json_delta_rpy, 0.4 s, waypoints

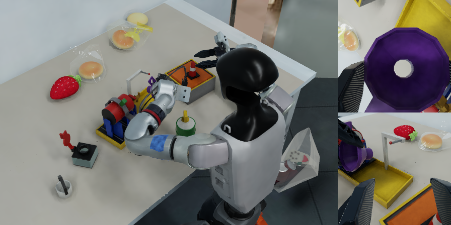R 355 -183 180, 63 76 -16, 77 -64 -2, 50. L 367 -17 133, 60 -37 -71, -42 61 -67, 68. Camera -424 649 1089, 52 -47 -72, -67 -74 0

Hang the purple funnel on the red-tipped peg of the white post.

{"left": {"position": {"x": 40.3, "y": -28.6, "z": -31.2}, "rotation": {"roll": 8.0, "pitch": -7.3, "yaw": -1.3}, "grip": 0.69}}
